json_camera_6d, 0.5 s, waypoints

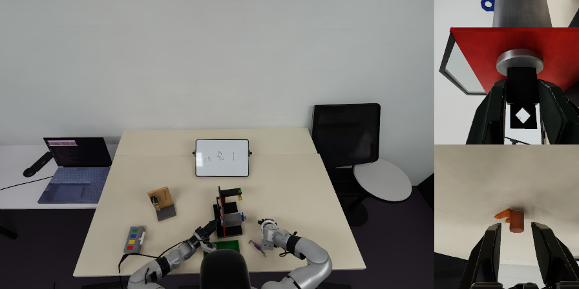R 234 362 989, 19 16 97, -98 -7 20, 29. L -3 336 921, 75 -51 43, 2 67 75, 26. Camera 1009, -2 -67 -75
{"right": {"position": [0.234, 0.362, 0.989], "rotation": [-0.101, 0.984, -0.146, -0.977, -0.070, 0.200], "gripper": 0.029}, "left": {"position": [-0.003, 0.336, 0.921], "rotation": [0.666, 0.545, -0.510, 0.024, 0.667, 0.745], "gripper": 0.026}}

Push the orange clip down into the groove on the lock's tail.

{"right": {"position": [0.236, 0.362, 0.995], "rotation": [-0.104, 0.985, -0.141, -0.976, -0.075, 0.203], "gripper": 0.028}, "left": {"position": [-0.004, 0.336, 0.921], "rotation": [0.663, 0.550, -0.508, 0.022, 0.664, 0.747], "gripper": 0.000}}
